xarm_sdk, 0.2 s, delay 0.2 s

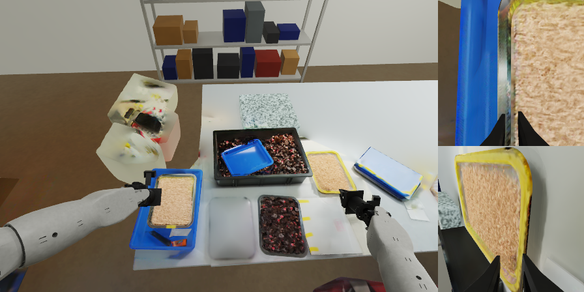R 639 -483 42, 82 4 -57, -57 -3 -82, 21. L 596 342 86, 41 1 -91, 0 -100 -1, 12. Base. Camera 158 61 915, 66 1 -75, 0 -100 -1
right.set_servo_cartesian([639.0, -482.6, 41.7, -124.8, -0.3, -87.3])
right.set_gripper_position(199)
left.set_servo_cartesian([595.5, 342.0, 85.9, -179.4, -24.0, -0.1])
left.set_gripper_position(112)
base.move(0.0, 0.0, 0.0)

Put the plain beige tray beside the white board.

right.set_servo_cartesian([618.8, -475.1, 101.0, -125.8, 0.3, -86.3])
right.set_gripper_position(208)
left.set_servo_cartesian([597.3, 311.9, 137.9, -178.4, -23.2, -3.5])
left.set_gripper_position(0)
